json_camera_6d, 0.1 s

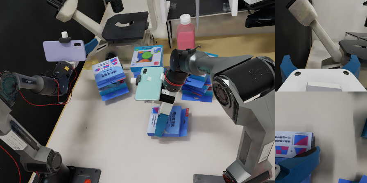R 86 104 877, -19 60 78, 18 -76 62, 114. L -237 -206 1029, 16 -72 67, 95 -6 -30, 128. Camera 761, -21 -64 -74
{"right": {"position": [0.086, 0.104, 0.877], "rotation": [-0.964, -0.264, -0.036, 0.185, -0.759, 0.625], "gripper": 0.114}, "left": {"position": [-0.237, -0.206, 1.029], "rotation": [-0.256, -0.690, -0.677, 0.953, -0.064, -0.295], "gripper": 0.128}}

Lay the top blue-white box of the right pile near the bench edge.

{"right": {"position": [0.083, 0.107, 0.887], "rotation": [-0.962, -0.264, -0.066, 0.167, -0.765, 0.622], "gripper": 0.081}, "left": {"position": [-0.237, -0.206, 1.029], "rotation": [-0.256, -0.690, -0.677, 0.953, -0.064, -0.295], "gripper": 0.128}}
